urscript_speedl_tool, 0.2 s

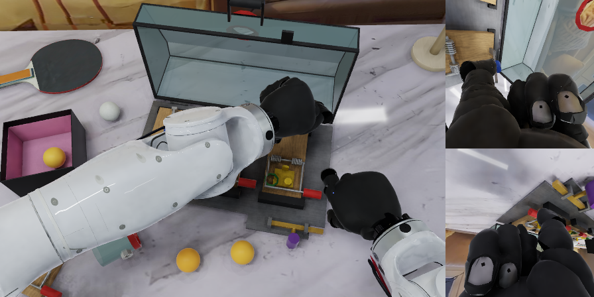R 164 634 243, -26 94 22, -19 18 -97, 29, tips -57 -109 191, -45 -148 201, -50 -116 104, -25 -109 113, -14 -107 107. L 98 585 383, 14 89 43, 76 -38 53, 41, tips -28 111 212, -13 153 213, -23 116 122, -2 109 119, 11 106 111. Camera 698, -3 88 48, 100 4 0

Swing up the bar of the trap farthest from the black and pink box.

speedl(in_tool([0.000, 0.000, 0.000, 0.00, 0.00, 0.00]), a=5) # right
rq_move(181) # right
set_thumb([0.000, 0.000, 0.000]) # right
set_index([0.000, 0.000, 0.000]) # right
set_middle([0.000, 0.000, 0.000]) # right
set_ring([0.000, 0.000, 0.000]) # right
set_little([0.000, 0.000, 0.000]) # right
speedl(in_tool([-0.024, -0.009, 0.047, 0.00, 0.00, 0.00]), a=5) # left
rq_move(147) # left
set_thumb([0.000, 0.000, 0.000]) # left
set_index([0.000, 0.000, 0.000]) # left
set_middle([0.000, 0.000, 0.000]) # left
set_ring([0.000, 0.000, 0.000]) # left
set_little([0.000, 0.000, 0.000]) # left
